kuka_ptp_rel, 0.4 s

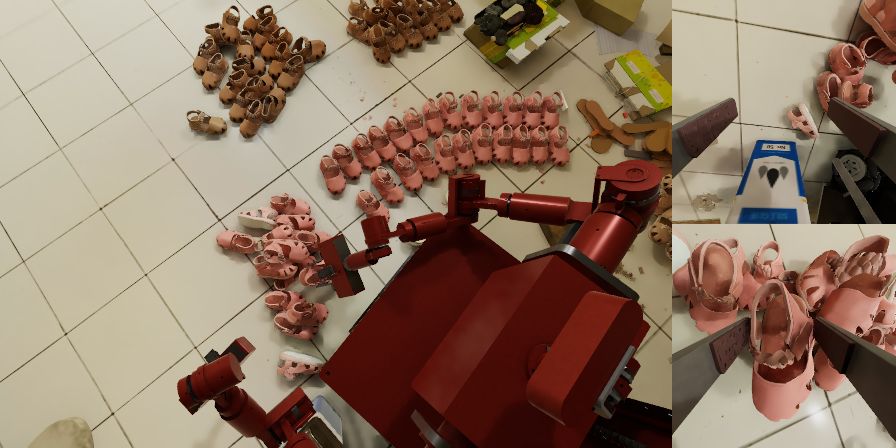R joints 145 -106 -145 -61 31 71 -8, 411 91 122, 37 42 -83, 88 -45 17, 62. L joints -123 -88 104 -111 -15 140 -21, 404 402 235, 3 -1 -100, -3 -100 1, 94. Camera 285 150 1192, 17 -20 -97, -76 -65 0

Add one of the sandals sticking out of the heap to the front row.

R: PTP_REL {A1 -1.42, A2 3.81, A3 1.09, A4 -13.05, A5 -2.67, A6 9.80, A7 12.20}
R: GRIP(21.2)
